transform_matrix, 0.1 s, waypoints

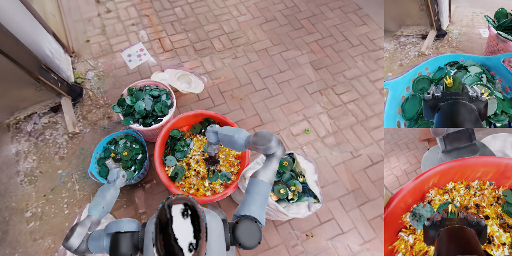R 309 -150 433, -58 6 -81, 27 95 -13, 22. L 486 497 349, 64 36 -68, 49 -87 0, 40. Camera 43 -36 1774, 40 -1 -92, -5 -100 -1
right matrix: -0.768 0.271 -0.580 0.309 0.294 0.954 0.056 -0.150 0.569 -0.128 -0.813 0.433; gripper: 0.022
left matrix: 0.590 0.491 0.640 0.486 0.333 -0.871 0.361 0.497 0.735 0.000 -0.678 0.349; gripper: 0.040

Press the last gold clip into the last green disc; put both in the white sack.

right matrix: -0.915 0.263 -0.307 0.309 0.295 0.954 -0.062 -0.170 0.276 -0.147 -0.950 0.486; gripper: 0.000
left matrix: 0.581 0.496 0.645 0.487 0.333 -0.868 0.368 0.500 0.743 0.001 -0.669 0.374
